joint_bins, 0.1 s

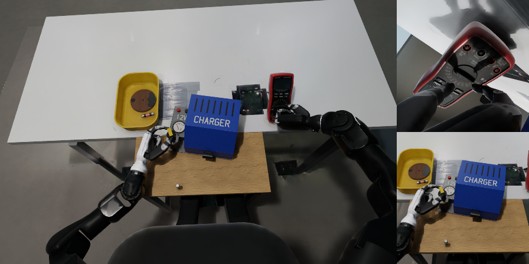R joints -63 -54 72 39 -128 6 -56, 576 -281 82, 91 14 -38, -34 78 -53, 23, tips -6 89 168, -6 137 177, -16 96 119, -34 97 119, -51 98 109. L joints -32 38 -51 -1 -38 -7 36, 483 110 108, 39 -91 11, 92 39 0, 29, tips -14 93 170, -15 147 177, 1 103 122, 22 107 121, 38 109 117. Camera 154 -11 853, 40 3 -91, -2 -100 -5

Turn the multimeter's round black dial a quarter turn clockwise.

128 128 128 128 128 128 128 76 128 128 128 128 128 128 128 128 128 128 128 128 128 128 128 128 128 128 128 128 129 129 31 128 128 128 128 128 128 128 128 128 128 128 128 128 128 128
